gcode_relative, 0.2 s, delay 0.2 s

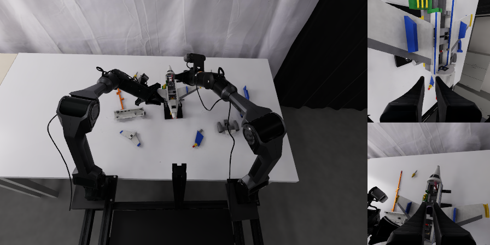R 432 -32 229, 63 50 -60, 31 -87 -39, 10. L 363 72 136, 3 -73 -68, 7 -67 73, 16. Camera -191 -29 918, 49 -1 -87, 2 -100 2

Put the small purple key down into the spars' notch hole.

T1 G91 G1 X1.2 Y4.8 Z-6.3 A-4.4 B-0.7 C6.9 S0.0
T2 G91 G1 X0.0 Y0.0 Z0.0 A0.0 B0.0 C0.0 S16.0
